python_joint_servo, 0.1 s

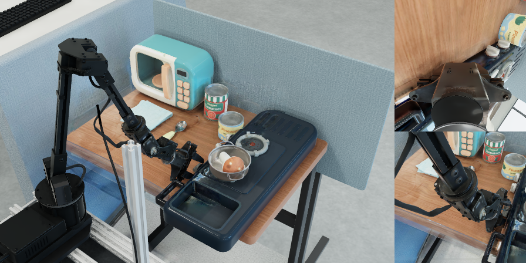R joints -26 12 55 -18 -26 -93, 293 -123 30, 68 -23 -69, 72 4 70, 35. Camera -431 -683 841, 63 48 -61, 61 -79 1
arm.servo_j([-0.461, 0.213, 0.960, -0.314, -0.446, -1.616])
arm.gripper.move(0.035)

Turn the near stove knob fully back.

arm.servo_j([-0.451, 0.218, 0.956, -0.302, -0.447, -1.621])
